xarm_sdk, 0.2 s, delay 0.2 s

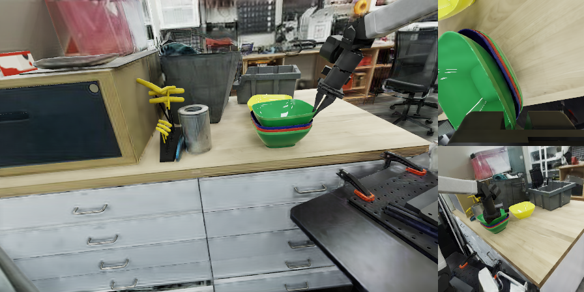R 375 61 132, 30 29 -91, -70 -58 -42, 4. Camera -105 582 387, 82 -32 -47, -40 -91 -8
arm.set_servo_cartesian([374.8, 60.7, 131.5, -155.3, 1.6, -49.8])
arm.set_gripper_position(41)

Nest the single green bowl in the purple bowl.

arm.set_servo_cartesian([386.1, 63.6, 124.4, -152.5, -0.1, -50.9])
arm.set_gripper_position(0)
